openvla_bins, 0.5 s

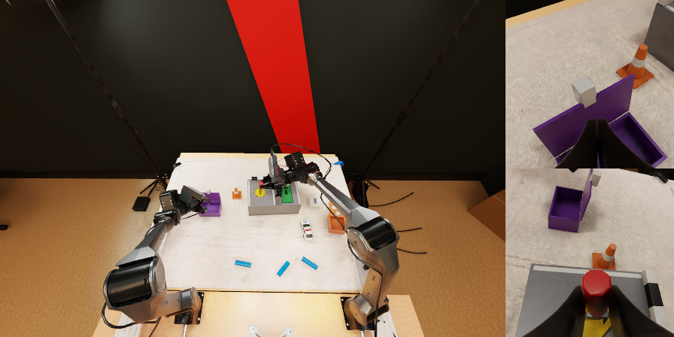R 44 70 863, -79 29 53, -3 -90 44, 16. L -221 131 888, 45 -19 87, 85 39 -35, 0. Camera 876, -3 -63 -77

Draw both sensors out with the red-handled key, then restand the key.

127 134 134 129 127 127 0 128 128 128 128 128 128 0
